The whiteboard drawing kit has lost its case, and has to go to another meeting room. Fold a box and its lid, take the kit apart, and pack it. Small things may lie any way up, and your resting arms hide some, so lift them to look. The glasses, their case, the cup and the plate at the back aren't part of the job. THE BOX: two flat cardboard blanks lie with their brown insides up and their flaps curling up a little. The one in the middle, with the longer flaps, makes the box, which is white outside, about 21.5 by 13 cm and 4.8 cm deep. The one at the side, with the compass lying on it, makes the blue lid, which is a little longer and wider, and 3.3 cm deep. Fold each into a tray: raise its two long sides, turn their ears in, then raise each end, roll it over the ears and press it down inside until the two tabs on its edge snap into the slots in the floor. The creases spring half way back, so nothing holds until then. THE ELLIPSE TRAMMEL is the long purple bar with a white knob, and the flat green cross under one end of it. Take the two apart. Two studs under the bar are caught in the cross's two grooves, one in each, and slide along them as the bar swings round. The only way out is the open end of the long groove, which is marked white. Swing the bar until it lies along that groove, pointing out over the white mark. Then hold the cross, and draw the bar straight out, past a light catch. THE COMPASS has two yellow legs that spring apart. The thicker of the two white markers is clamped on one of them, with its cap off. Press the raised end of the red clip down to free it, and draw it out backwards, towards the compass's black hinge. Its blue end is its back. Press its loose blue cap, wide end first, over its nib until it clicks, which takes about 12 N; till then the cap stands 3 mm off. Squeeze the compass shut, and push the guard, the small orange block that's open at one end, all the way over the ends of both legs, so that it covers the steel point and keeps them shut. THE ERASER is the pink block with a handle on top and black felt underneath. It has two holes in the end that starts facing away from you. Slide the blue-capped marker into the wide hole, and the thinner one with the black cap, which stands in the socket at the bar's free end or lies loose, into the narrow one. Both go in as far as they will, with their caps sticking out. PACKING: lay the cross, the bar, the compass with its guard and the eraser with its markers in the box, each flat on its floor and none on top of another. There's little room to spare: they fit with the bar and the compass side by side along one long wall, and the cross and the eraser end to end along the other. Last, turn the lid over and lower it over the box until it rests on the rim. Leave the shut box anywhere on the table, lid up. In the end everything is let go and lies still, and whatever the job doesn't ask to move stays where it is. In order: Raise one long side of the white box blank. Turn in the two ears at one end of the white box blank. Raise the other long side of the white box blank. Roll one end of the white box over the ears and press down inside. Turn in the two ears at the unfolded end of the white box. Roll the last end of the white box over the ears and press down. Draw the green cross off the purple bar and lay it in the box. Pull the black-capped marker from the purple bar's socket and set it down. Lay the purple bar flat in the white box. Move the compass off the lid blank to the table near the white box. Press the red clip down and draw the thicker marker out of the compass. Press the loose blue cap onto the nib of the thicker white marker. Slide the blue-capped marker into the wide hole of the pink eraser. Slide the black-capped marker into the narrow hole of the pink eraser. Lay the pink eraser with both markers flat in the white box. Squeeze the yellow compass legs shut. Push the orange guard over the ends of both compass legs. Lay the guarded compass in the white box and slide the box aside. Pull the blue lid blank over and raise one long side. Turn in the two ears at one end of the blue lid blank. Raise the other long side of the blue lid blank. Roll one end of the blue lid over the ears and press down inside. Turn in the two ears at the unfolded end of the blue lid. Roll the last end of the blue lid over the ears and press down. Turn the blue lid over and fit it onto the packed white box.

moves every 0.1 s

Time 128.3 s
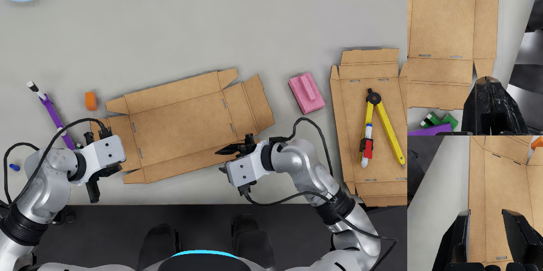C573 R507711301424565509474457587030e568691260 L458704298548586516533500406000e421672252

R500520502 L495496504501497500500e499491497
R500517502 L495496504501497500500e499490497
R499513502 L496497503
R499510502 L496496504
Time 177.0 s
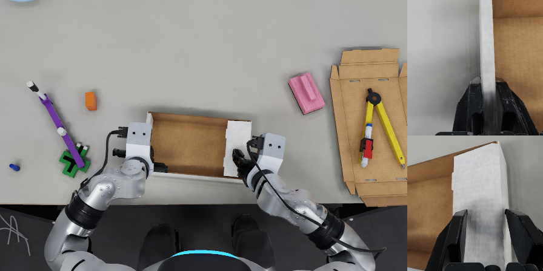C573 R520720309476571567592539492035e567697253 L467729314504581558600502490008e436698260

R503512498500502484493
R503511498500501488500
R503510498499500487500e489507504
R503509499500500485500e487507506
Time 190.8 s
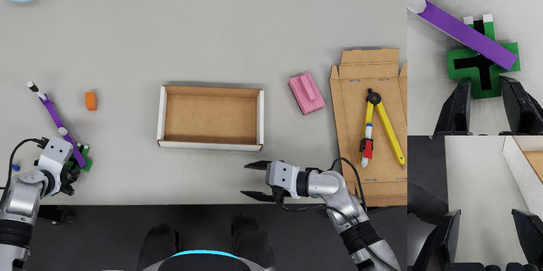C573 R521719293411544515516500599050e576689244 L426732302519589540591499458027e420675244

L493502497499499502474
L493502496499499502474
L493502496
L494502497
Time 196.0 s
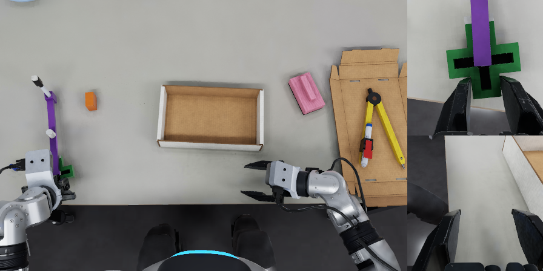C573 R521719293411544515516500599050e576689244 L422724293494591541599501512026e421681237

L501469504502521500490e493468502
L499469504502521500490e493463499
L500478505502514501490
L502485510505506499490
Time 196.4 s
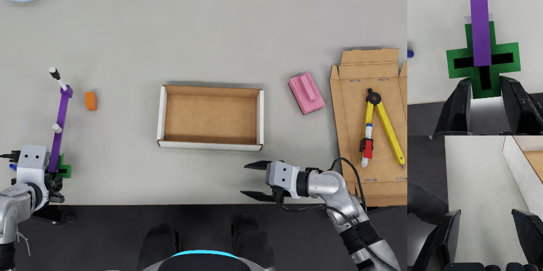C573 R521719293411544515516500599050e576689244 L422716293503591541600501492026e419672237

L501493507504501499490
L500495505
L500496504
L500496504
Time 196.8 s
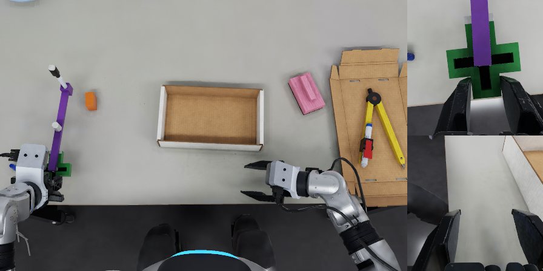C573 R521719293411544515516500599050e576689244 L422715294504591542600500491026e419672237

L500497504
L500497504
L500497504
L500497504
L500497504
L500497504
L500497504
L500497504
L500497504
L500497504
L500497504
L500497503
L500498502
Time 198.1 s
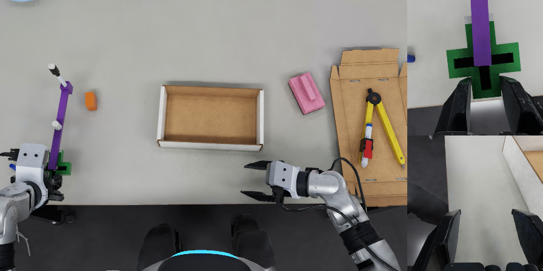C573 R521719293411544515516500599050e576689244 L422715294504590543600500491026e419672237

L500498501
L500498501
hold
hold
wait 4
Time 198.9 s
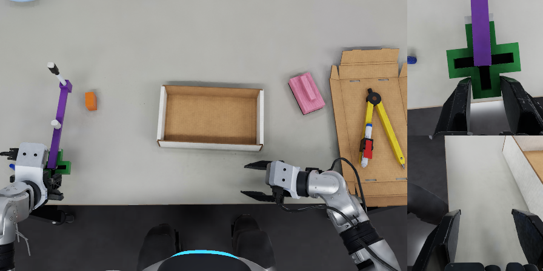C573 R521719293411544515516500599050e576689244 L422714295503590544600500491026e419671238

hold
L513498508499508500490
L525495517499515500490
L531496519499519500490
L531499515498520499490
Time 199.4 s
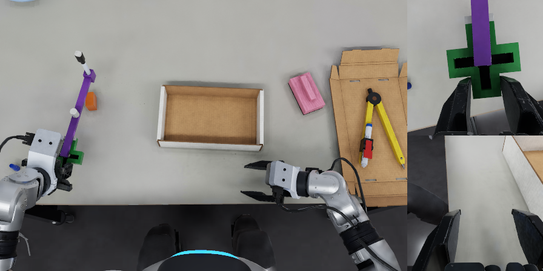C573 R521719293411544515516500599050e576689244 L429711301510589544596502474026e419666242

L527502509498520499490e504470513
L522503506498520499490e504477511
L518505503498519499490
L516506502498519500490
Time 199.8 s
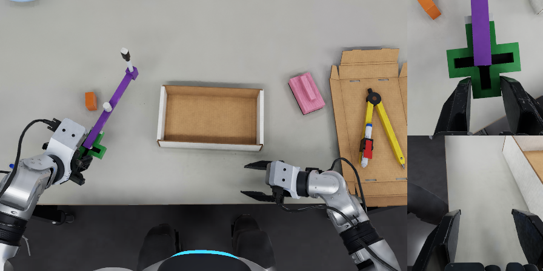C573 R521719293411544515516500599050e576689244 L439709305523588541586501449026e420660247

L511509497496519502490
L509507498497520502490
L508504499498520502490
L509503500499520502490
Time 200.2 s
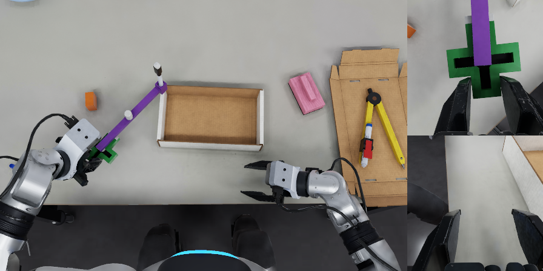C573 R521719293411544515516500599050e576689244 L444711305532589531571499429026e420663250

L509502500500520502490
L509502500500520502490
L509501500500520501490
L509501500500520501490
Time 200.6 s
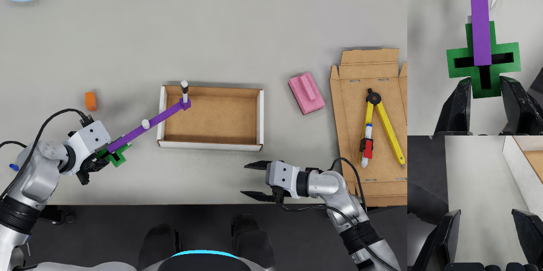C573 R521719293411544515516500599050e576689244 L448711305539589523551500414026e421665253

L508502500500520501490
L508502500500521501490
L508501500500521502490
L508501499500521502490
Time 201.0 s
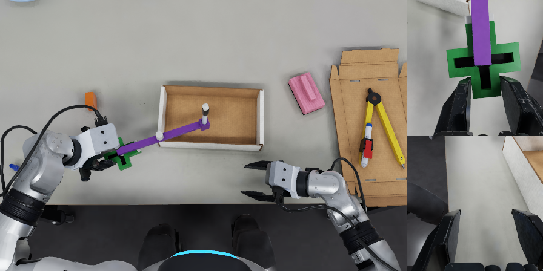C573 R521719293411544515516500599050e576689244 L453711305544589512527500404026e422667256

L508501499500520501490
L508502499500520501490
L508502500501520501490
L508503500501521501490
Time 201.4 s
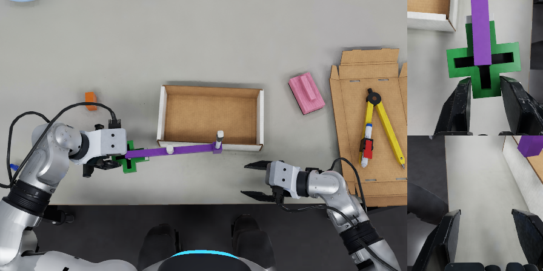C573 R521719293411544515516500599050e576689244 L456711304545589501502500400026e423670260

L509506499500521501490
L509510499500522501490
L505521500500515501490e505503510
L502529501501509501490e504503506
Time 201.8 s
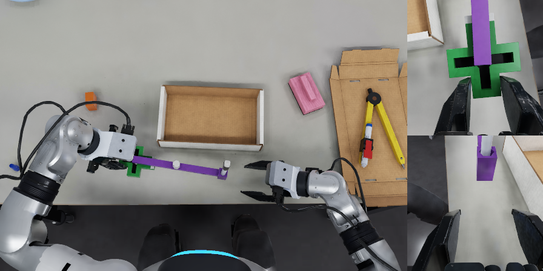C573 R521719293411544515516500599050e576689244 L459717304543590491480500402026e425673264

L500523500500503501490
L501520499
L501519500
L501520501
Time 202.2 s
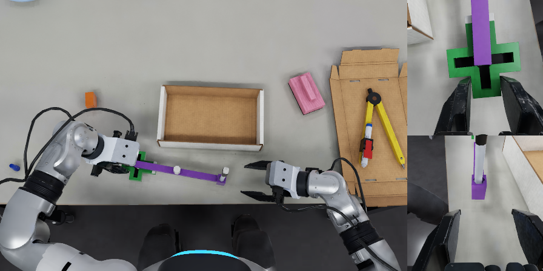C573 R521719293411544515516500599050e576689244 L459725304543590490479499402026e426675264

L500515502
L500512502
L500510501
L500509501
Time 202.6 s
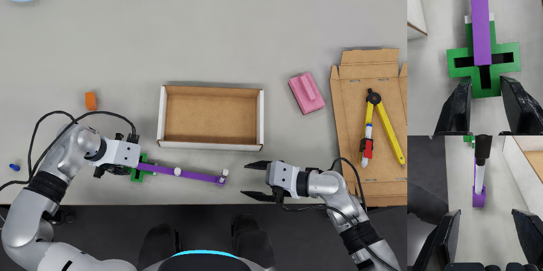C573 R521719293411544515516500599050e576689244 L459729304543590490479499402026e427677265

L500508501
L501508501e501498504
L501508501e501498504
L501506500
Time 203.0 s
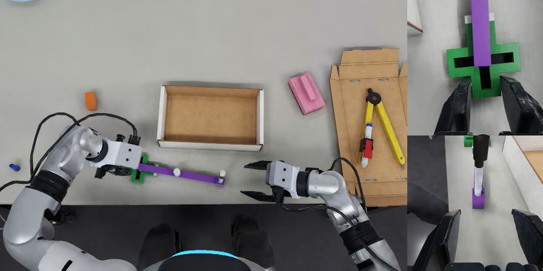C573 R521719293411544515516500599050e576689244 L459732304542590491478500402026e427677265

L500503500
hold
hold
hold
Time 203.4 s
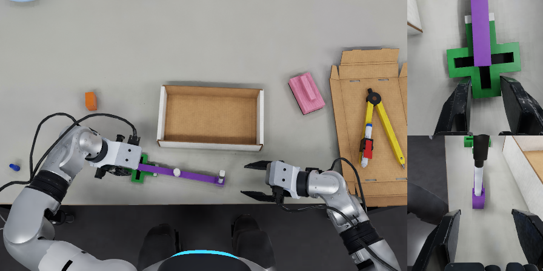C573 R521719293411544515516500599050e576689244 L459732304543590491478500402026e427677265

hold
hold
hold
hold
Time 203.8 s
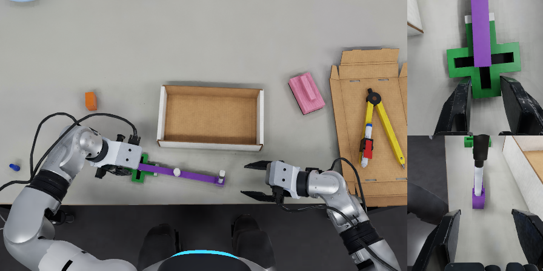C573 R521719293411544515516500599050e576689244 L459732304543590491478500402026e427677265

R490508500500500500488
R482516499500501500488
R484516499500501499493
R486515499
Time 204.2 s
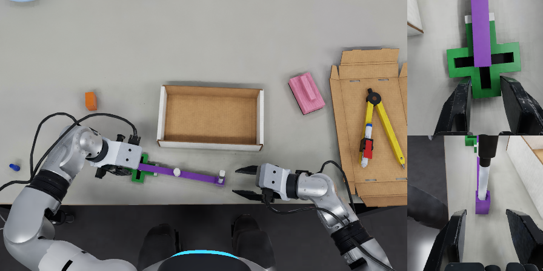C573 R516723293411544515517500599038e574692244 L459732304543590491478500402026e427677265

R485514500
R484513500500501500500
R491509500
R492507500
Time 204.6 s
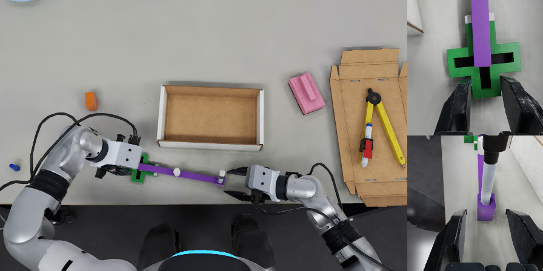C573 R512726293412544517518500598038e571695245 L459732304543590491478500402026e427677265

R491506501
R489505501
R493503501
R494503500
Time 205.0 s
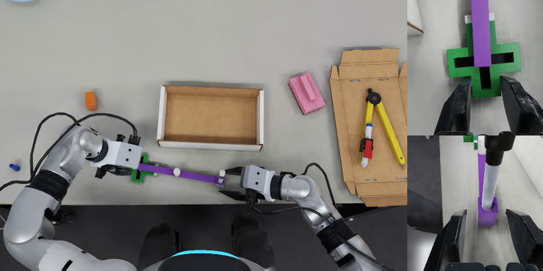C573 R509728294412544517518500598038e570696246 L459732304543590491478500402026e427677265

R493503500
R491504501
R491504501
R494503500500499500462
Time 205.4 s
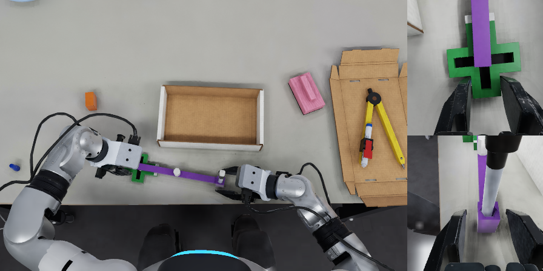C573 R507729294412544517519500598031e569697247 L459732304543590491478500402026e427677265

R496501500500499500462
R497500500500499500477
R497500499500499500483
R497500499500499500483
R497500499500499500483
R497500499
R497500499
